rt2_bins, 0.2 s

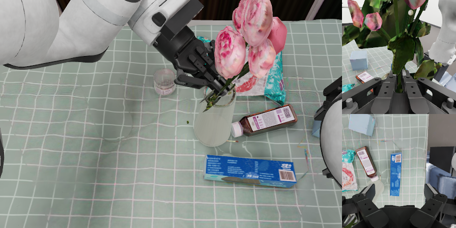R 336 -248 305, 0 2 -100, -100 1 0, 85. L 481 -96 222, -56 -74 -37, -82 56 11, 6. Camera 169 -9 775, 41 2 -91, 4 -100 0

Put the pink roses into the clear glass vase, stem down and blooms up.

0 128 128 128 128 128 128 0 129 127 128 127 129 128 255
